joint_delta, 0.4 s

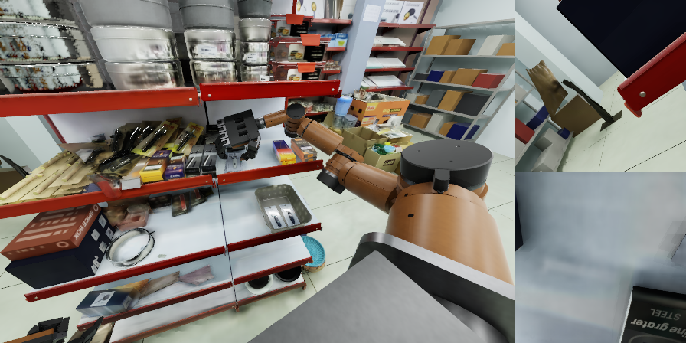R joints 164 -58 57 47 -70 56 -96, 737 -269 47, 38 -20 -90, -72 -68 -15, 68, tips -95 -70 152, -116 -139 153, -91 -159 152, -37 -90 42, -19 -109 35. L joints -74 -79 -148 83 -71 -107 9, 576 519 -345, 87 33 -38, 31 -94 -10, 151, tips -95 46 167, -183 208 114, -159 232 111, -37 91 42, -19 109 34. Torso joints 521. Base. Head -29 34. Camera 82 -26 426, 73 -39 -56, -48 -88 0

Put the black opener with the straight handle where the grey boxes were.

R424560524671477449582499i499499500m500500500r500500500l500500500 Lt500500500i501500501m500500500r500500499l500500500 B500500501 E501500
